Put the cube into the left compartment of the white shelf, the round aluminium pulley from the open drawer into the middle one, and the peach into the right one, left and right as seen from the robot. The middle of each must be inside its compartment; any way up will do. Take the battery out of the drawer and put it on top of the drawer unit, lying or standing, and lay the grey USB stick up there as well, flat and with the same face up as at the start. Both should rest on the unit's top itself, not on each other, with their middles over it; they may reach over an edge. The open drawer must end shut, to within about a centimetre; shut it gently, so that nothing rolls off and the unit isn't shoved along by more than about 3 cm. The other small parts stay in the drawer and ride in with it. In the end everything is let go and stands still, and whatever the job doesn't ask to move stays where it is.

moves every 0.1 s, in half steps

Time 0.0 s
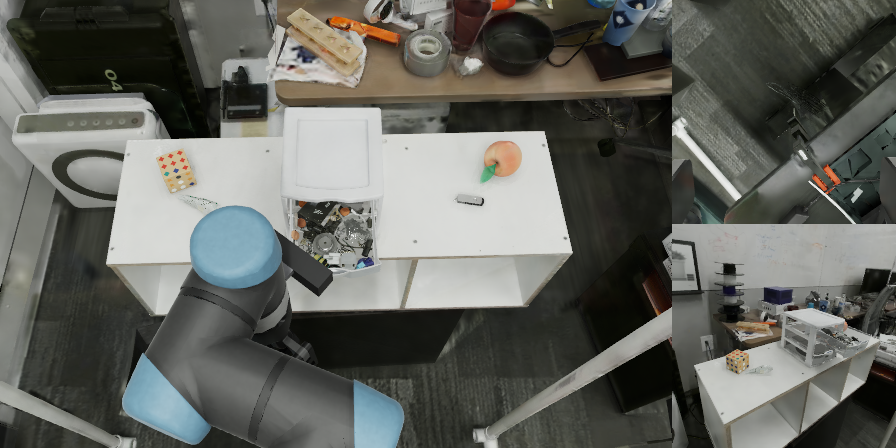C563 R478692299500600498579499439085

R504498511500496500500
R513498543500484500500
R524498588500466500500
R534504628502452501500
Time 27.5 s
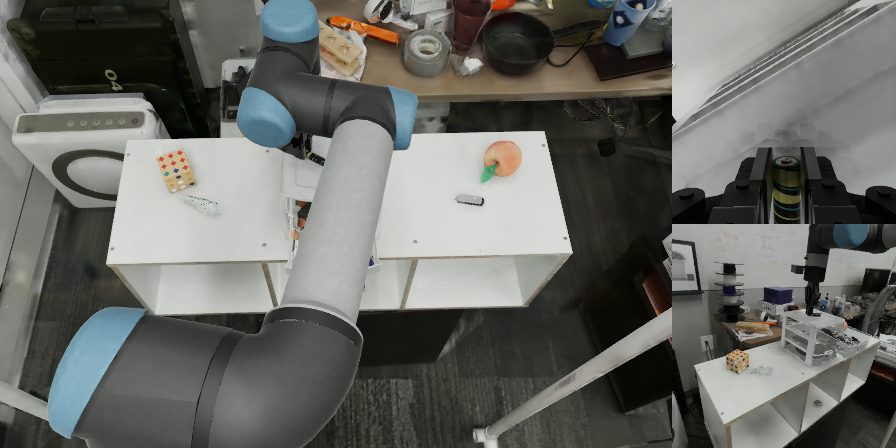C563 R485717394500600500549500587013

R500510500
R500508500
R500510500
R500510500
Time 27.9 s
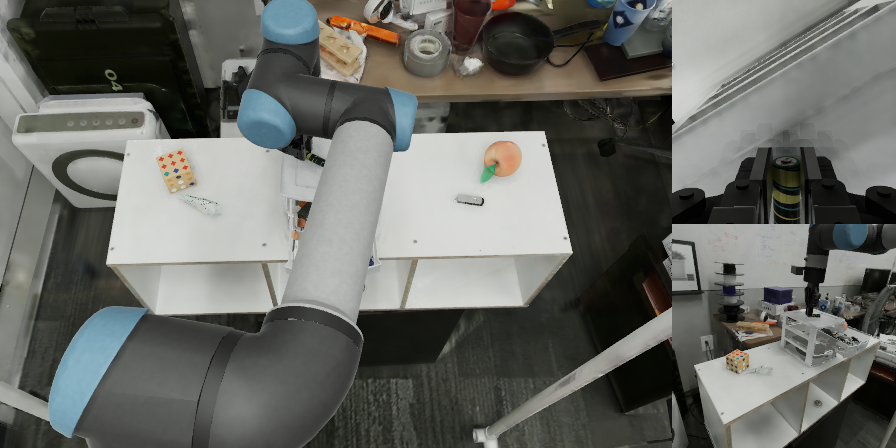C563 R485717394500600500549500587013

R500510500
R500510500
R501510498
R500508497
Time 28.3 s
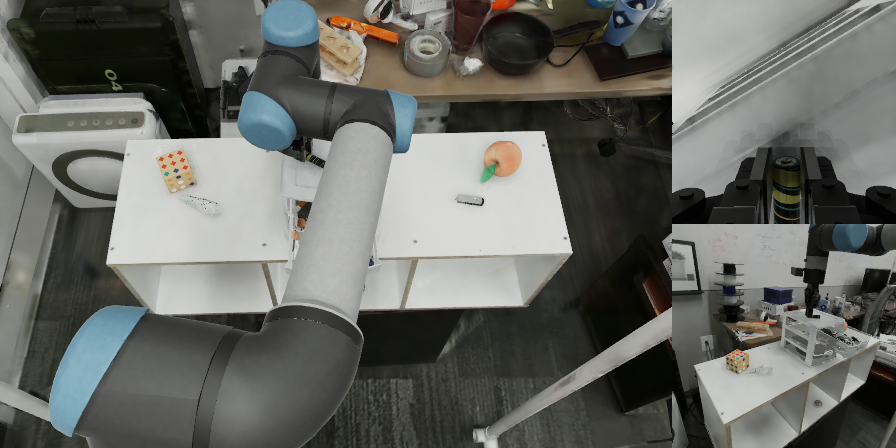C563 R485718394500600500549500587013

R498506499
hold
hold
R500502500499500502521
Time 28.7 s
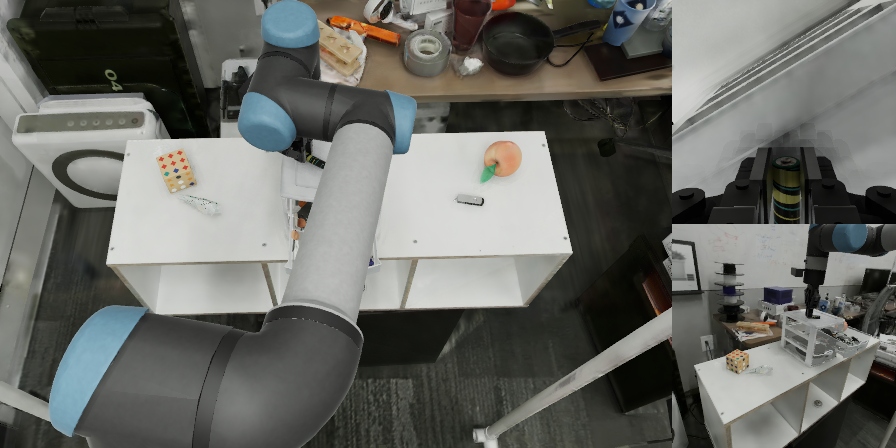C563 R485719394500600500549500587013

R500502500499500502521
R500502500500500500521
R500502500500500500513
hold
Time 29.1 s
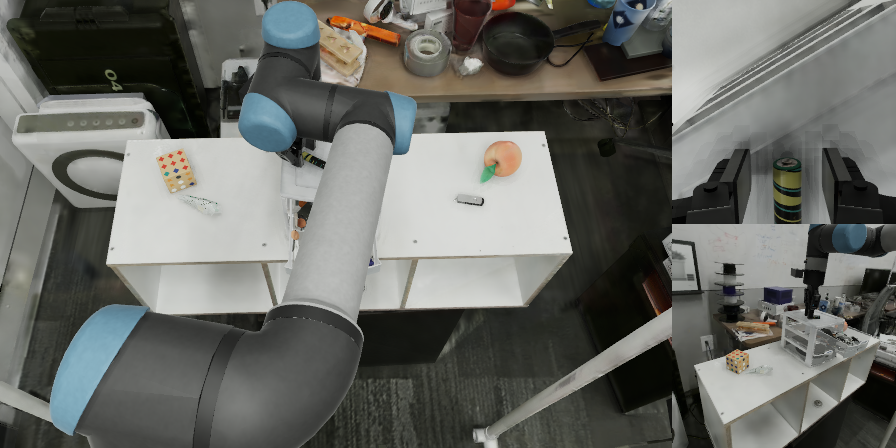C563 R485719394500600500549500587034

hold
R507482501500498500500
R513466501
R531450501500492500500
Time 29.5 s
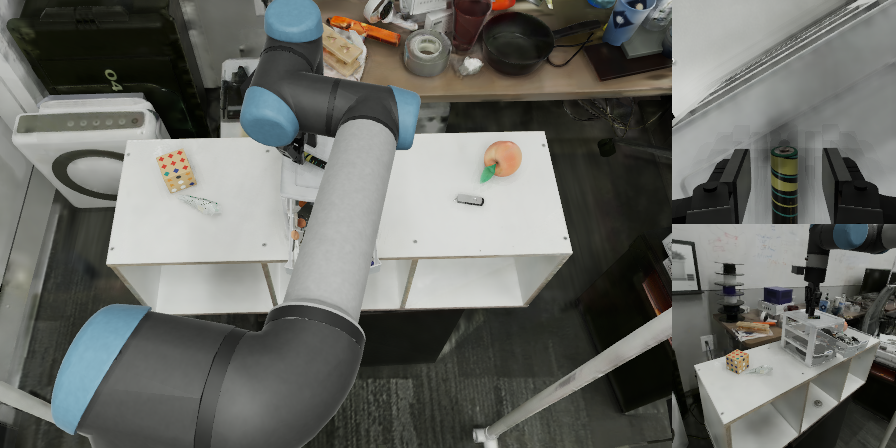C563 R486716394500600499548501588034

R545444500502488501500
R565436501503480500500
R574432501503478500500
R584432502501476498500
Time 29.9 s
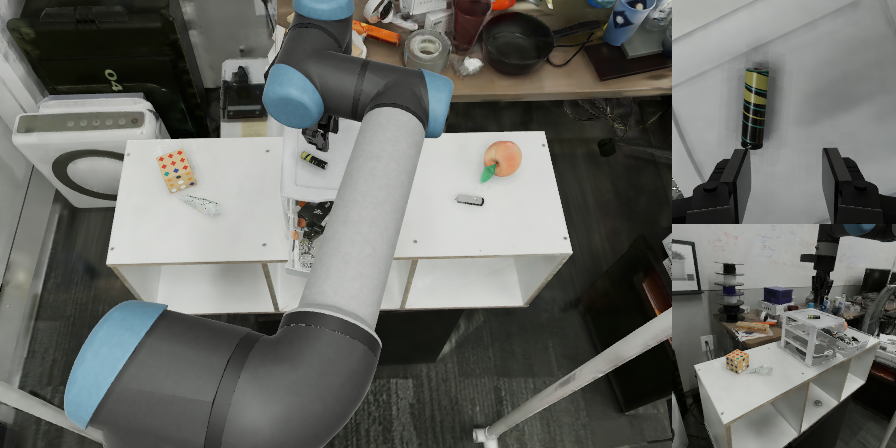C563 R497706394500600500537500593034

R588434500500476500500
R557458499500484500500
R524482500500494500500
hold
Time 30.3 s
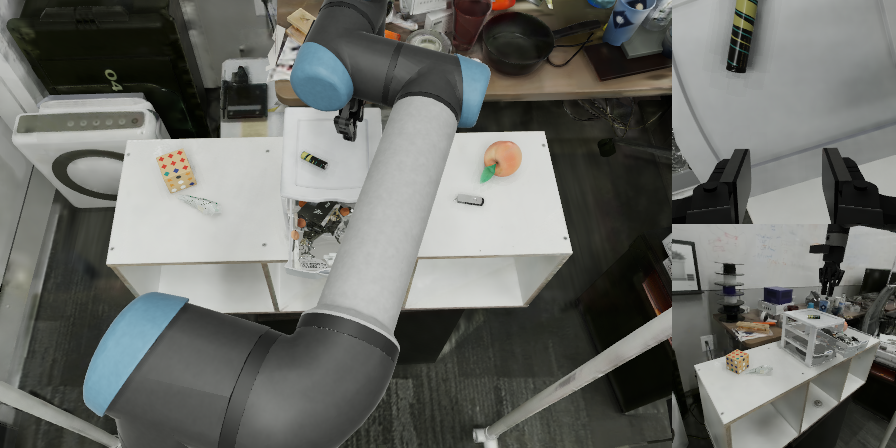C563 R506699394500600500529500596034

hold
hold
R528522511
R598586530500494500500
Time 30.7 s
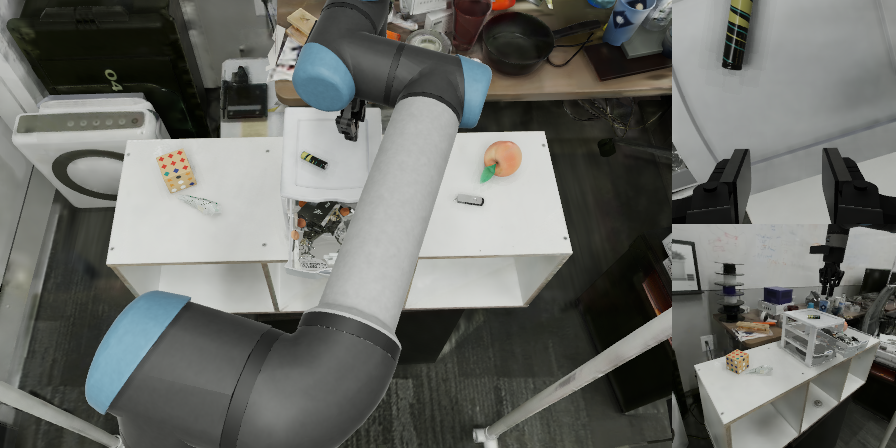C563 R507700394500600500530500596034

R690670547500488500500
R650636533500490500500
R678668518500490500500
R701694498500490500500
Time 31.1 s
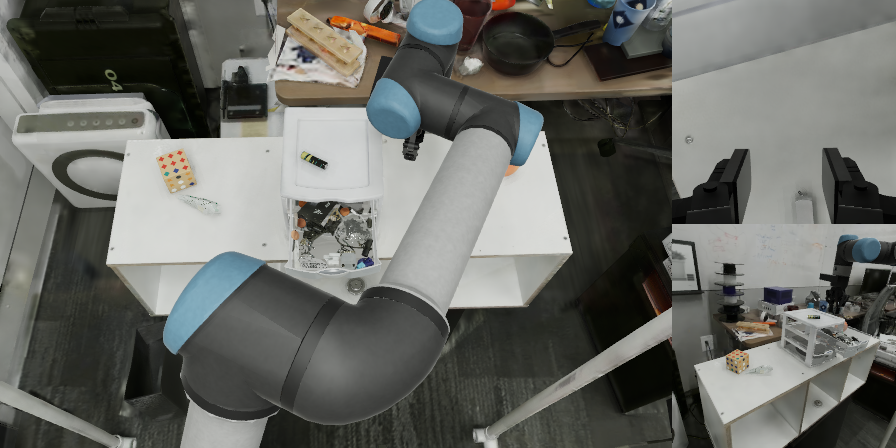C563 R540730401500600500523500597034

R677672496500490500500
R638640480499492502500
R594600478
R578584481
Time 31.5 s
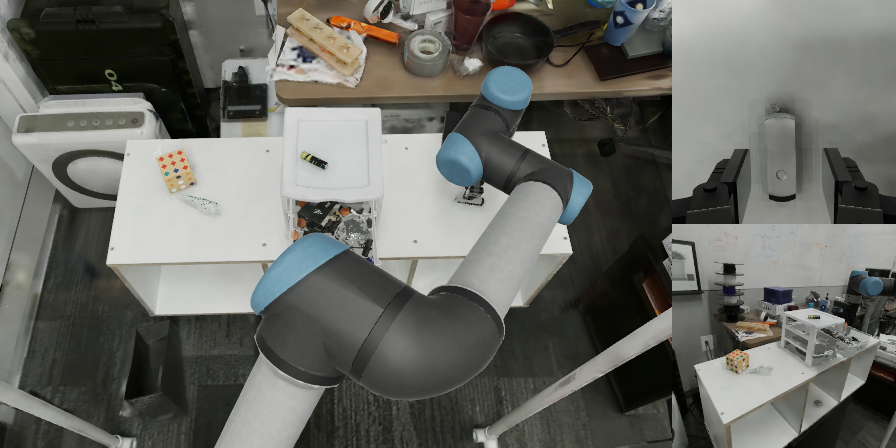C563 R566756398500600500518500598034

R519522493
R498504499
R498504499
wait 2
R498508499
R498512499
R498514499
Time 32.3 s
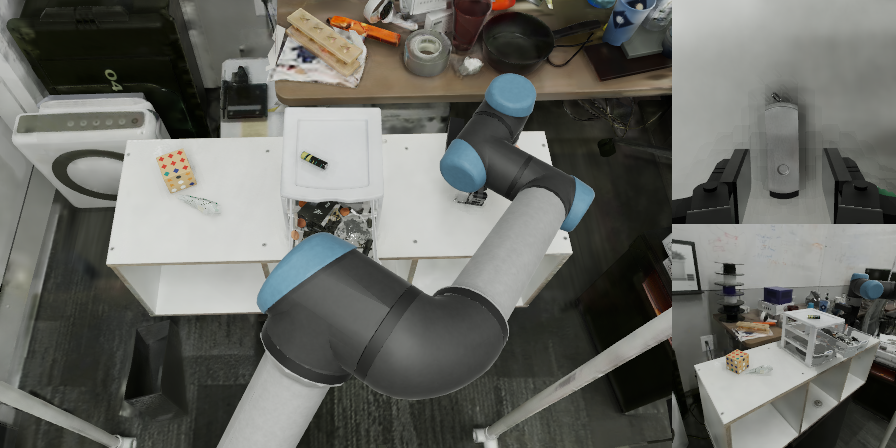C563 R567758398500600500518500598034

R498514499
R498512499
R498512499
R498512499
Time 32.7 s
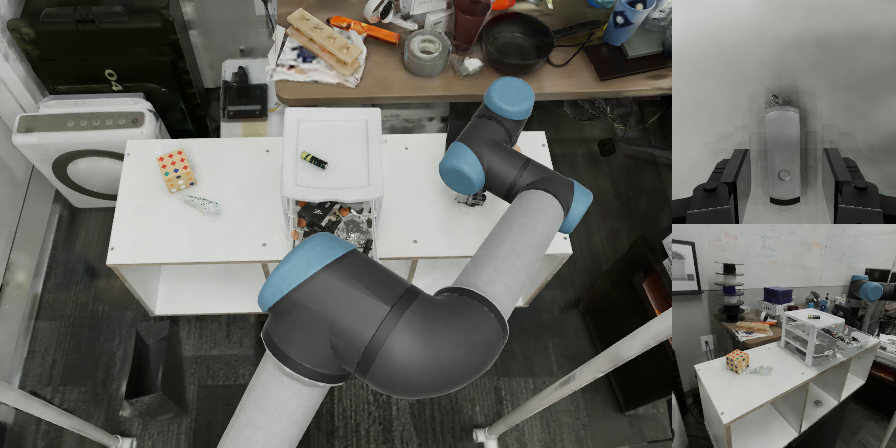C563 R567760398500600500518500598034

R498512499
R498510499
R500508500
R500510500500498500500
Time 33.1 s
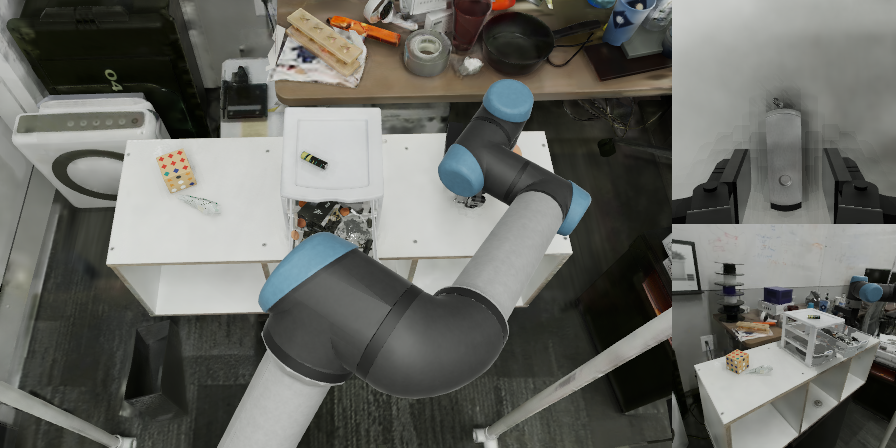C563 R567761398500600500518500598034

R500510500
R498508499
R498508499
R498508499
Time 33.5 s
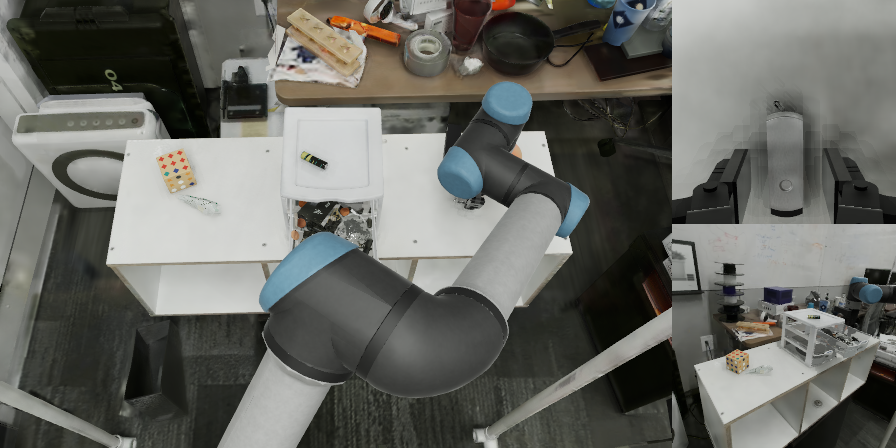C563 R567762397500600500517500599034

R500508500
R500508500
R498508499
R498508499
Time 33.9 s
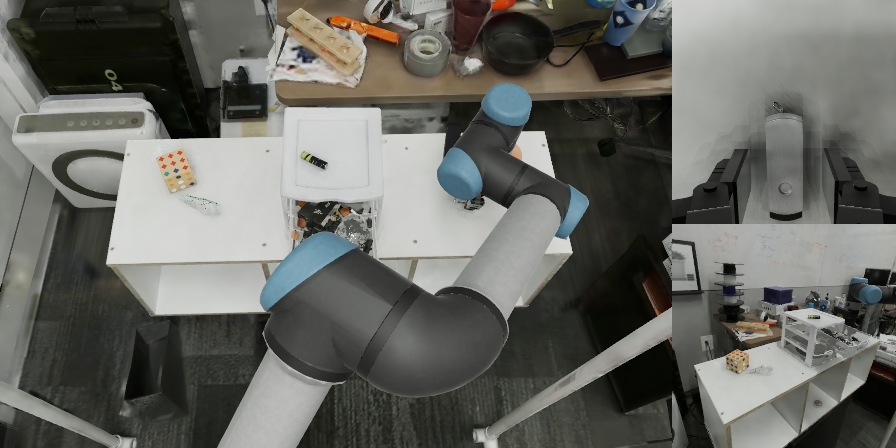C563 R567763397500600500517500599034

R498506499
hold
hold
hold
R500502500500500500466
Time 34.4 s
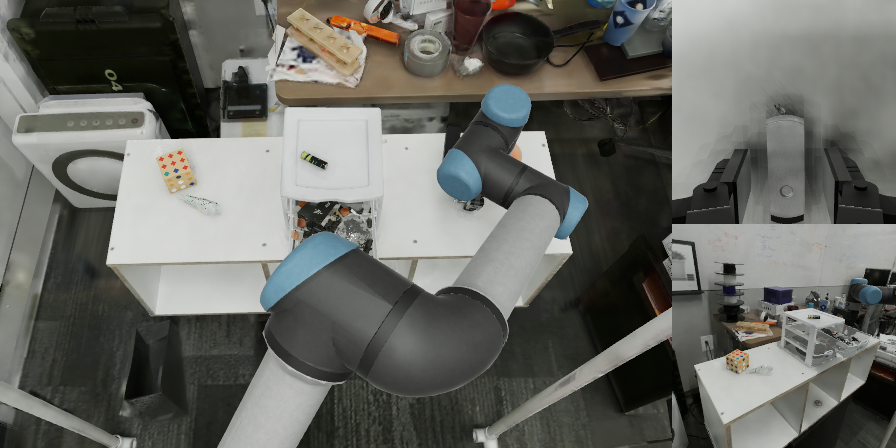C563 R567764397500600500517500599034

R500502500500500500466
R500500500500500500466
R498500499500500500481
R498500499500500500484
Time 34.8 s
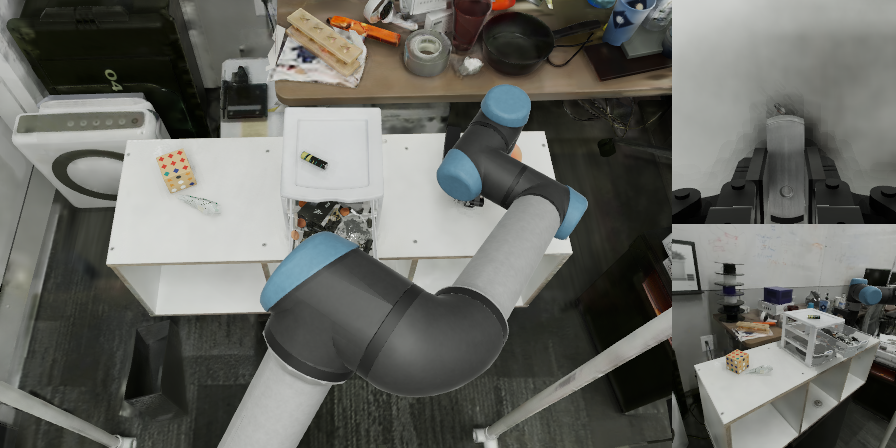C563 R567764397500600500517500599016

R498500499500500500484
R492482501500504500484
R486464501500506500490
R468438504500516500490
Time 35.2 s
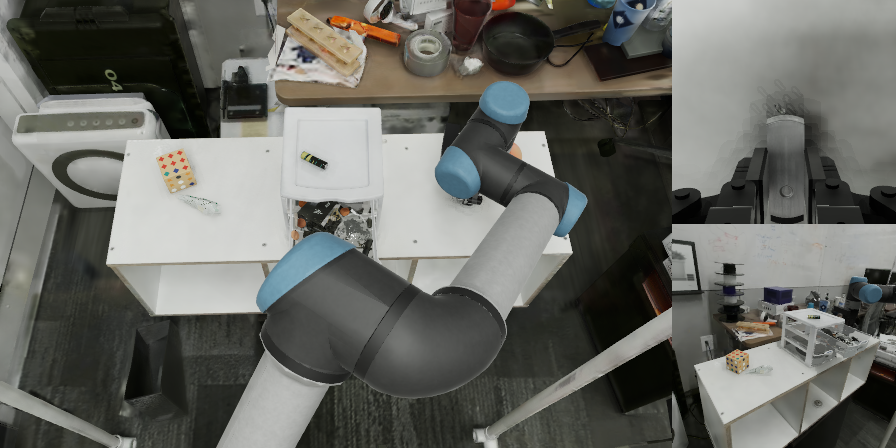C563 R565761397500600500520500598016

R458424506500522500490
R438404510500532500490
R430396510501536498490
R420390512501542498490
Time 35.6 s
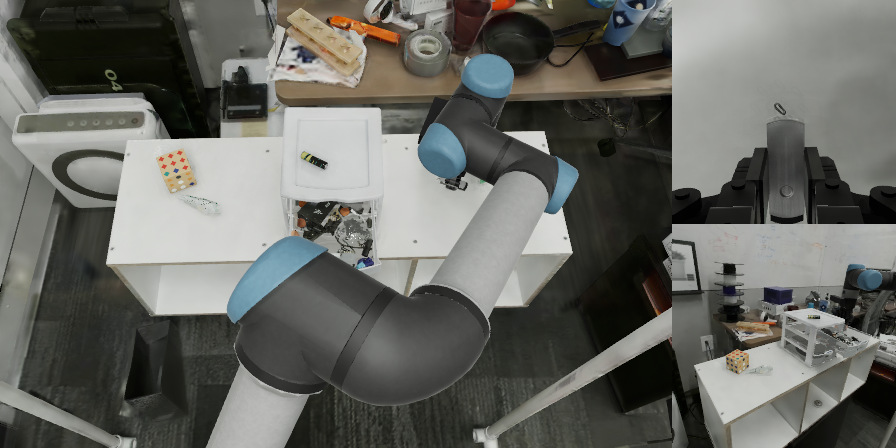C563 R554746398499600499539501592016

R420392512501542498490
R419394511501542498490
R419394511501542498490
R417394513501544498490
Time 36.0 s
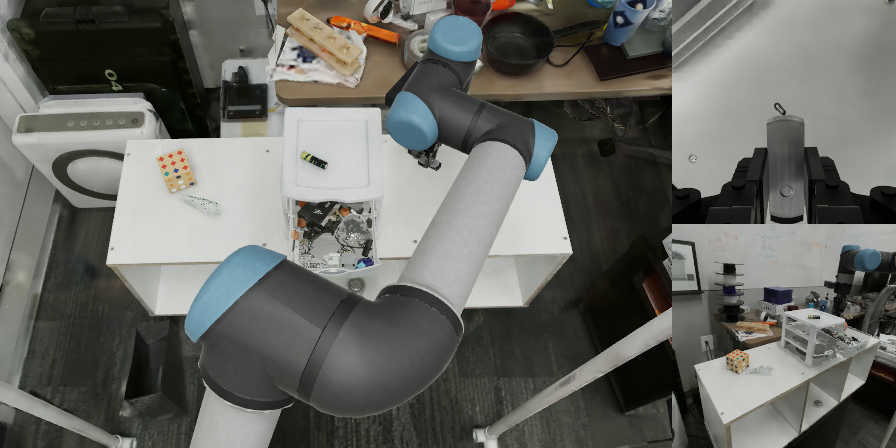C563 R539729400499600499562501578016

R417394513501544498490
R416394511501542498490
R417396510501542498490
R448428508503528500490
